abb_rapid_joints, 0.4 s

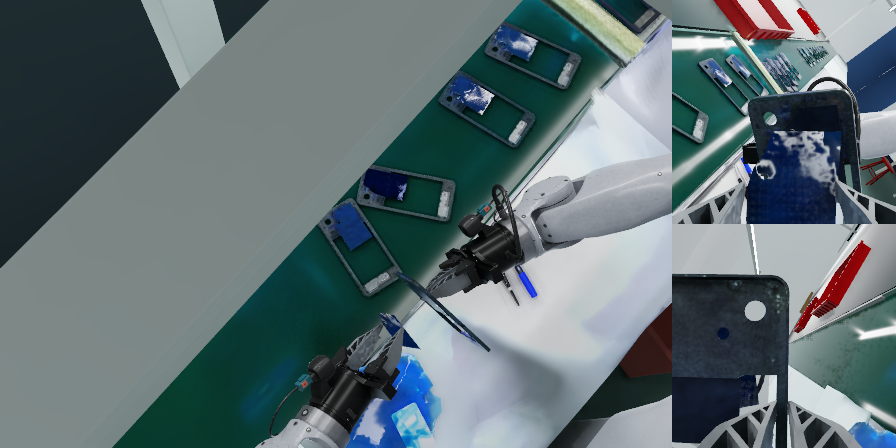R joints -49 -41 -1 -84 109 -2 50, 368 3 159, 28 96 8, 49 -7 -87, 5. L joints 57 -25 -31 -93 -86 28 -49, 369 92 209, 11 -96 -24, -61 -26 75, 43. Camera 331 253 1390, 17 -19 -97, -75 -66 0
T_ROB_R: MoveAbsJ [-49.0,-40.9,-1.1,-84.5,109.3,-1.9,49.6], vmax, fine, tool0;
T_ROB_R: g_MoveTo 4.9;
T_ROB_L: MoveAbsJ [56.9,-25.1,-31.2,-93.4,-86.0,28.5,-49.0], vmax, fine, tool0;
T_ROB_L: g_MoveTo 42.9;

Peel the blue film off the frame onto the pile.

T_ROB_R: MoveAbsJ [-46.3,-26.3,-3.3,-105.0,106.9,-1.1,27.0], vmax, fine, tool0;
T_ROB_R: g_MoveTo 0.0;
T_ROB_L: MoveAbsJ [54.6,-17.3,-29.8,-99.0,-73.7,30.2,-46.9], vmax, fine, tool0;
T_ROB_L: g_MoveTo 0.0;
